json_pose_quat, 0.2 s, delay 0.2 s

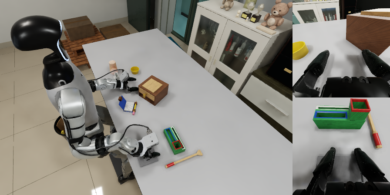R 248 -297 11, 75 -13 -65, -16 -99 1, 44. L 348 129 27, 95 -19 -24, -20 -98 -4, 78. Camera 63 -555 719, 31 59 -74, 89 -46 0
{"right": {"position": [0.248, -0.297, 0.011], "rotation": [0.038, 0.905, -0.072, 0.417], "gripper": 0.044}, "left": {"position": [0.348, 0.129, 0.027], "rotation": [0.049, 0.783, -0.092, 0.613], "gripper": 0.078}}

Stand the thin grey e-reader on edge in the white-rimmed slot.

{"right": {"position": [0.222, -0.297, 0.006], "rotation": [0.045, 0.908, -0.097, 0.406]}}
